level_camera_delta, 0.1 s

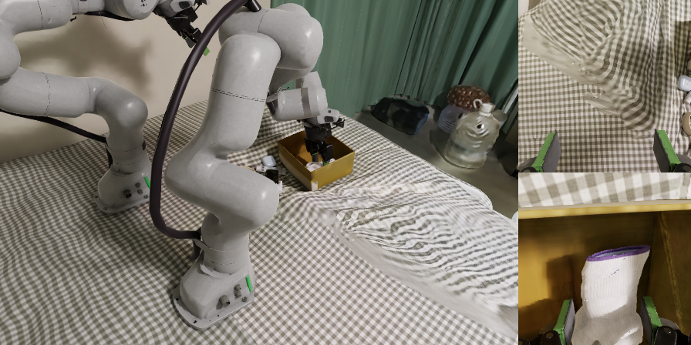R 229 758 991, 23 95 -20, 44 -28 -85, 65. L -209 395 1184, 36 86 35, 65 4 -76, 87. Camera 808, 0 63 78, 100 1 0

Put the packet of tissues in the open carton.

R495483504500500501501
